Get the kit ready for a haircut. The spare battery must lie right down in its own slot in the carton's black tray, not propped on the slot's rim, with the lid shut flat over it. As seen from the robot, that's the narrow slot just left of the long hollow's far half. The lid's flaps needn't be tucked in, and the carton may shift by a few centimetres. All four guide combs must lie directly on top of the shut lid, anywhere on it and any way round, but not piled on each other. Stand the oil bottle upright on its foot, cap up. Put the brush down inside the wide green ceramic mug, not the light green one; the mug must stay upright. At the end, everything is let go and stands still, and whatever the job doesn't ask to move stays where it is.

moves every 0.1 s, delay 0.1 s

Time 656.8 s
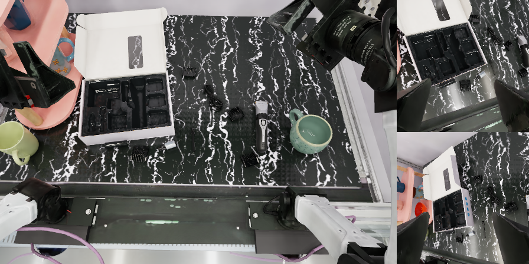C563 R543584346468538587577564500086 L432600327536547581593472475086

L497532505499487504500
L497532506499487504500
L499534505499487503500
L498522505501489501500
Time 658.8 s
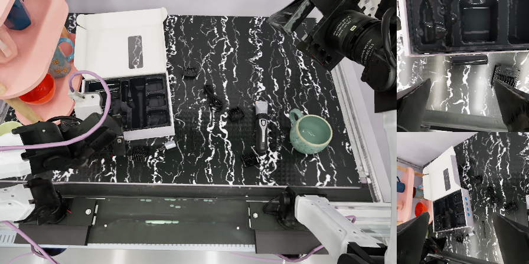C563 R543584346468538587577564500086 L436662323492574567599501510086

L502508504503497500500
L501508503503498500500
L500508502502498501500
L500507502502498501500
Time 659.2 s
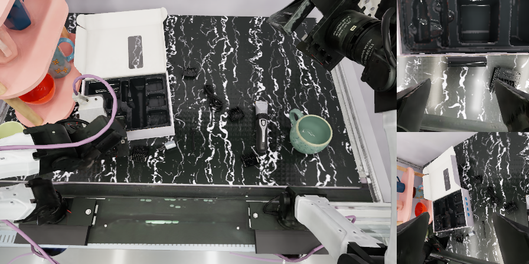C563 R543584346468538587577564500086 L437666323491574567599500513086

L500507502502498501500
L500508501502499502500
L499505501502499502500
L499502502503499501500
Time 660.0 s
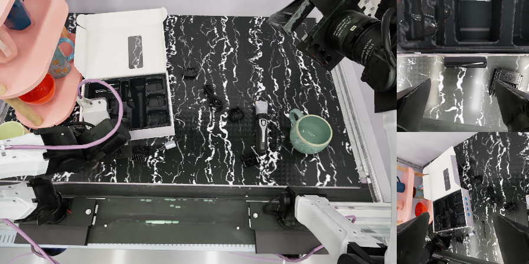C563 R543584346468538587577564500086 L438669323491574566599500514086

L497498501503499502500
L497498501502500502500
L497498501502500502500
L496498501502500502500
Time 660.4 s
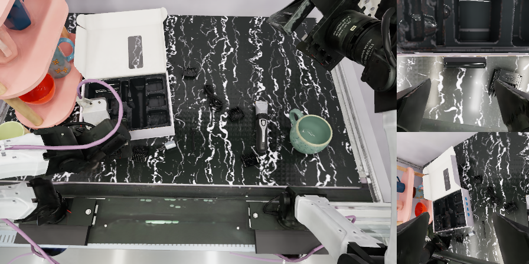C563 R543584346468538587577564500086 L438669323491574567599499514086

L496498501502500502500
L497498501502500502500
L496498501502500502500
L496498501502500502500
L495503508
L494508514501500503500
L493512518501500503500
L494513518501501503500
L497512514502502503500
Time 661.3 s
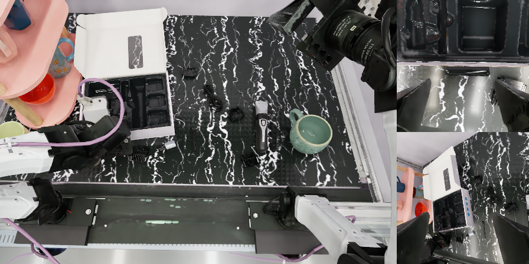C563 R543584346468538587577564500086 L437672327488574567599501516086

L500510511503502502500
L501509508503502502500
L500509506503501501500
L498508505
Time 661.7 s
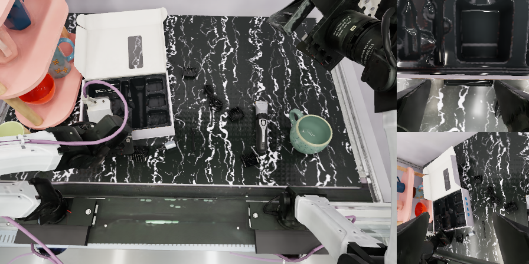C563 R543584346468538587577564500086 L437676329488573567599502515086

L498508504
L498508504
L498508503
L497505503
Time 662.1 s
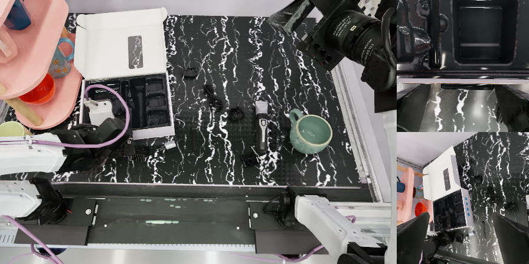C563 R543584346468538587577564500086 L437679329489572568599501515086

L495504501
L493504499499500504460
L493504499499500504460
L493504498499500504460
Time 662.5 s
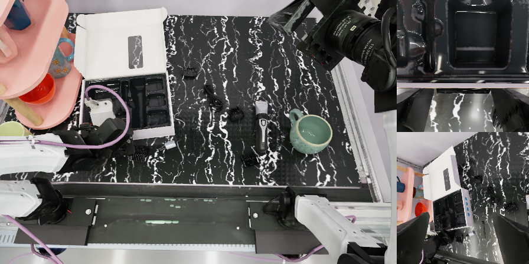C563 R543584346468538587577564500086 L438679330490571570599499515072

L493504497498500504460
L493504497498500504460
L493504497498500504460
L497484497500499502490
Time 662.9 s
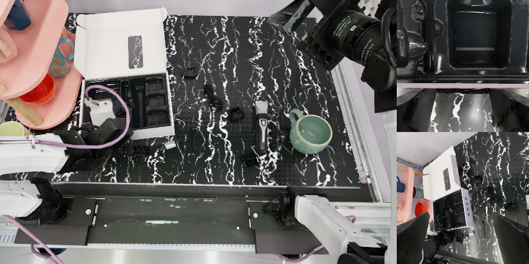C563 R543584346468538587577564500086 L438679330490571570599499515068

L501465496502499499490
L502449492500502500490
L505436491500505500490
L502437492496509503490
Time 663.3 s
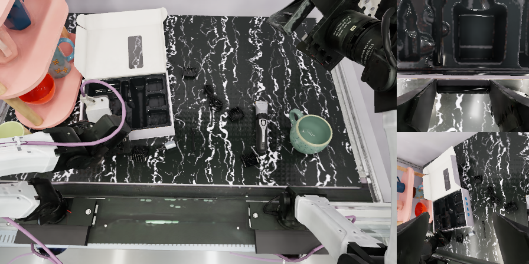C563 R543584346468538587577564500086 L438671330491571570599498514068

L494447490492513507490
L490461491487518511490
L491469493485522513490
L495477501484525513490
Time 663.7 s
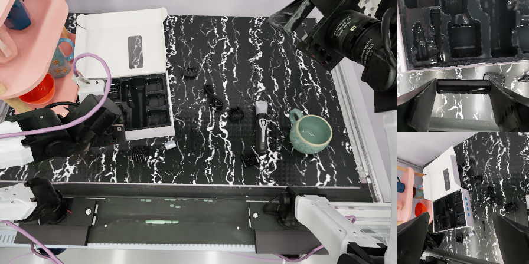C563 R543584346468538587577564500086 L439655329497574567600501504068

L501483507484528513490
L505491517485529511490
L508494525486530509490
L509495529487531507490
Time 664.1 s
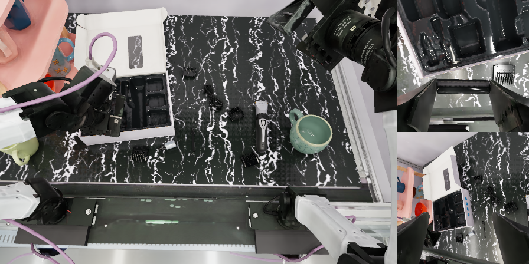C563 R543584346468538587577564500086 L438652332499584554598512483068

L510494530487531506490
L511494530488532504490
L511493530489531504490
L510493529491531501490
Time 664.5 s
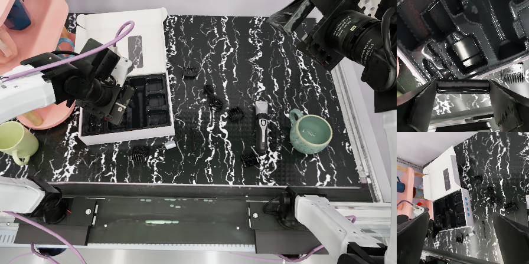C563 R543584346468538587577564500086 L440654343505592538588514455068

L510493528493531500490
L510493527496532496490
L510492526498532494490
L510492525499533491490
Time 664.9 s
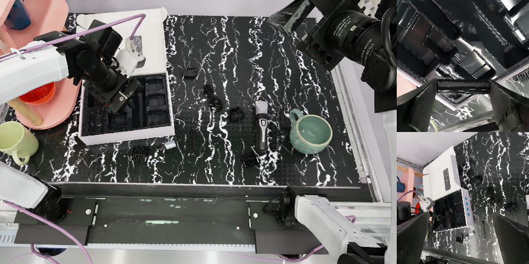C563 R543584346468538587577564500086 L441655351511595530576511436068

L511492526500533490490
L513492526500533489490
L514492525501533489490
L514492524501533489490
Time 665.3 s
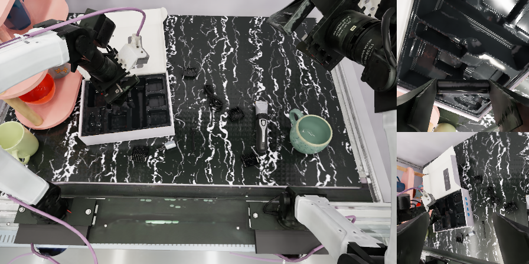C563 R543584346468538587577564500086 L442656360526594521555504417068

L513491523501532489490
L512490516500525490490
L511493511500522491490
L511495506500520491490
